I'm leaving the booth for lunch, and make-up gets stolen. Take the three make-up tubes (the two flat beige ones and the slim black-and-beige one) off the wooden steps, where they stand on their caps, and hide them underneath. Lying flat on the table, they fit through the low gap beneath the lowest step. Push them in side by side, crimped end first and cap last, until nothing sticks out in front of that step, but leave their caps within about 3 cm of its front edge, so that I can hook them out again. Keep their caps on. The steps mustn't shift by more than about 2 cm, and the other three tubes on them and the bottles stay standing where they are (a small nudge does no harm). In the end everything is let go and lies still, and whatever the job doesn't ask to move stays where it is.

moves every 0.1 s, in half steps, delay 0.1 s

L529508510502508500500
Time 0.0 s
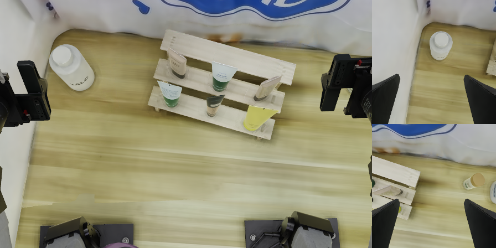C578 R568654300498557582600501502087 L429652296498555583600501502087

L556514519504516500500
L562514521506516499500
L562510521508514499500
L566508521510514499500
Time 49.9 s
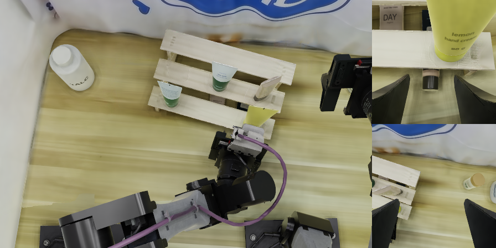C578 R568654300498557582600501502087 L529722287524542587596502473060

L504510502
L502506500
L502504500
L497502490504502500500
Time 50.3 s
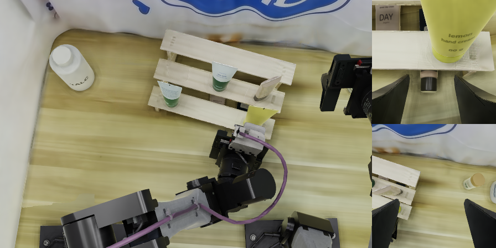C578 R568654300498557582600501502087 L529723287525544587596502472060

L492502481510500499500
L488504481510500499500
L474516474509498507500
L468518475511496507500
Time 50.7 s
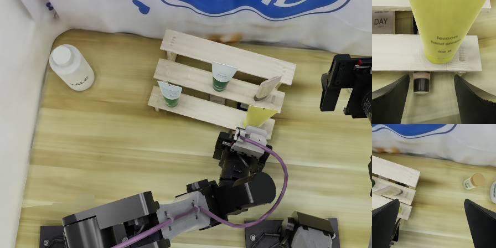C578 R568654300498557582600501502087 L531721286528539588595498470060

L470516472511496507500
L470516478509496507500
L468514483509494507500
L470512480510494505500
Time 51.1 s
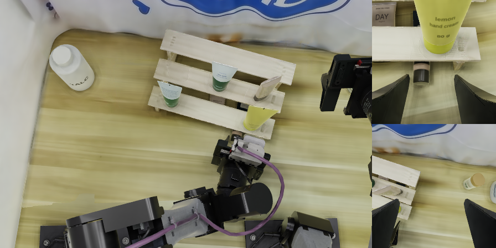C578 R568654300498557582600501502087 L531721283529535589595498470060

L468514477511496507500
L468514479509496507500
L469514485507496509500
L473512490505496508500
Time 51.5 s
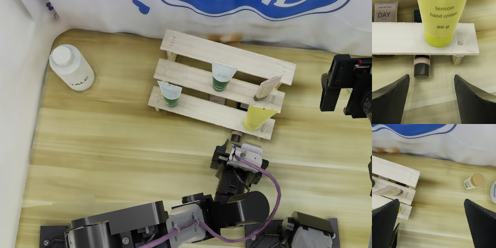C578 R568654300498557582600501502087 L530721281529531591595499470060

L473512492503496508500
L475512492502496506500
L475514492502496506500
L481508494
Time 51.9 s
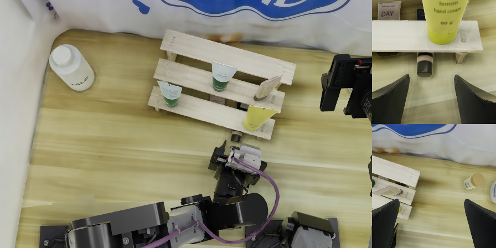C578 R568654300498557582600501502087 L528722280527531591596501471060

L490504497
L494502499
hold
hold
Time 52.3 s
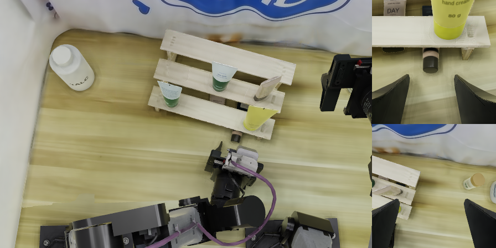C578 R568654300498557582600501502087 L527723280526530592596503472060

hold
hold
L502500500500500500460
L502500500500500500460
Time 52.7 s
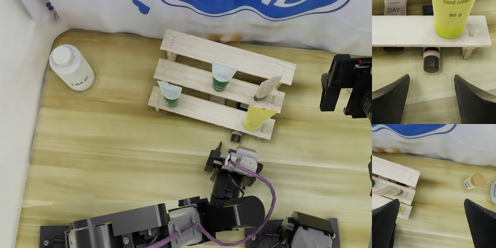C578 R568654300498557582600501502087 L527723280526530592596503472043

L502500500500500500466
L502500500500500500486
L502500500500500500493
hold
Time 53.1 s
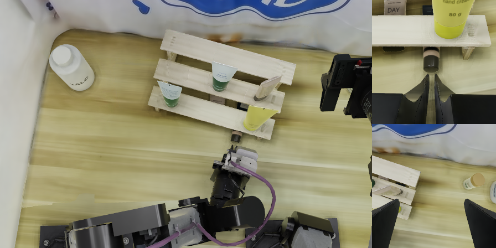C578 R568654300498557582600501502087 L527723280526530592596503472006

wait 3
L502498506
L505498510
L505498516
L509496517502502498500
L512496527504502498500
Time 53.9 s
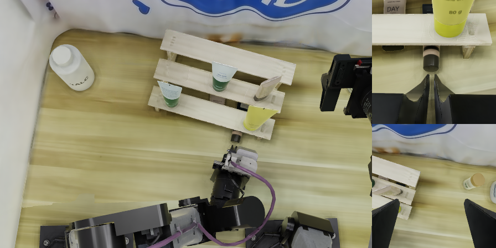C578 R568654300498557582600501502087 L527723281526530592596502472006

L513498533
L513500533502502502500
L517494531
L520492526504504500500
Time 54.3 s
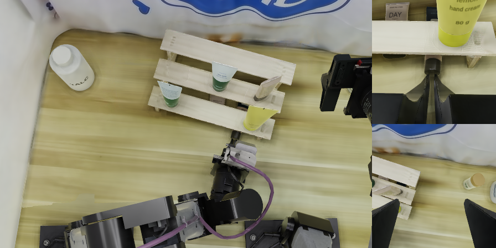C578 R568654300498557582600501502087 L527724285525528593596503474006

L520492526504506500500
L520494526
L518494527
L518492523
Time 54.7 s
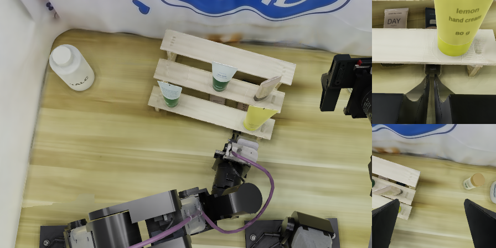C578 R568654300498557582600501502087 L528724288525526593596503473006

L517492517
L517492513
L517492511
L515492511
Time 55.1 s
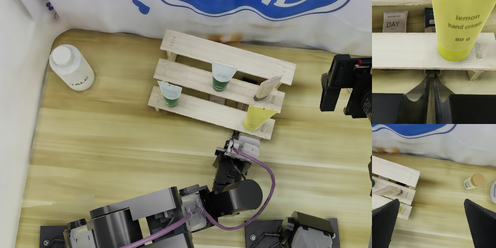C578 R568654300498557582600501502087 L528724288525526593596504473006

L515492509
L513494507
L508496503
L504498502
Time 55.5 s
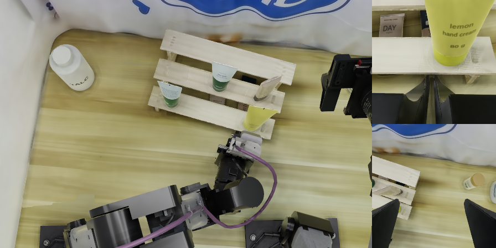C578 R568654300498557582600501502087 L530723289527526593596503471006

hold
hold
hold
L490490481498498498500
L481480459494496501500
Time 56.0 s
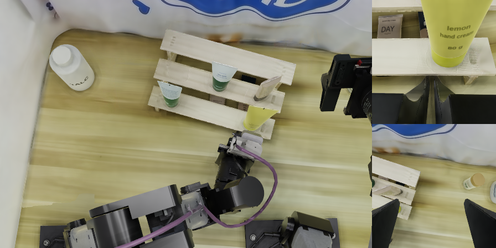C578 R568654300498557582600501502087 L530723289527527592596504471006

L468464457492496499507
L463450463493496493507
L454448476493494491510
L450456478492494495507
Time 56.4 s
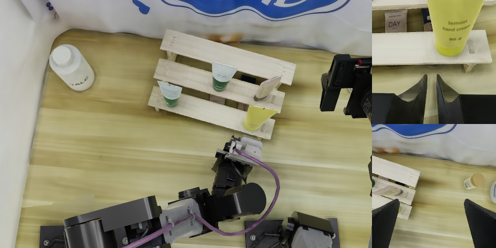C578 R568654300498557582600501502087 L526718284526533591595505471015

L439454485492496497517
L431448490490496495514
L425446494490498497507
L448464496492498495500
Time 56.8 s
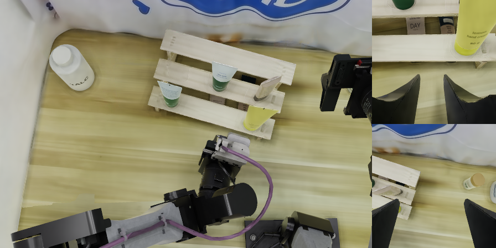C578 R568654300498557582600501502087 L517708283524537590596505472031

L446472501492500497507
L434480504490502501507
L420468509490500501500
L444478503492502501500
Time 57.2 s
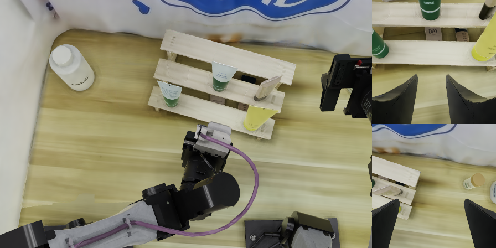C578 R568654300498557582600501502087 L508701286523540589597502474038

L444484503492504503506
L434490506491506507506
L423478513492504505500
L444486505494506504500
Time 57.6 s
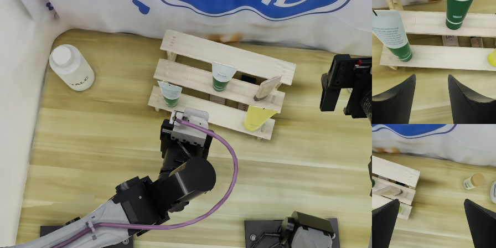C578 R568654300498557582600501502087 L498695289522543588597500476043

R478514502502492500495 L448490502493508507507
R456526502502486500495 L440490505491508507507
R438538501502480502500 L431474514492508505500
R454530498502486502500 L456474508496508500500
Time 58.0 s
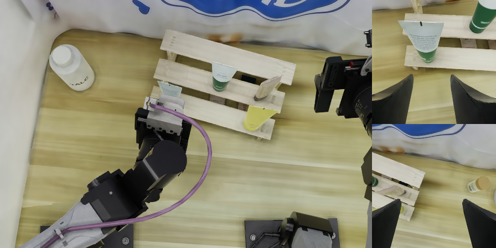C578 R562657300491556583599500511082 L486692292519548586597502477050

R454530498502488502494 L463466509496512500507
R448534500502486502494 L457458512494510501507
R438540499500484504500 L443448517496508498500
R458532500498490502500 L467454511500512496500
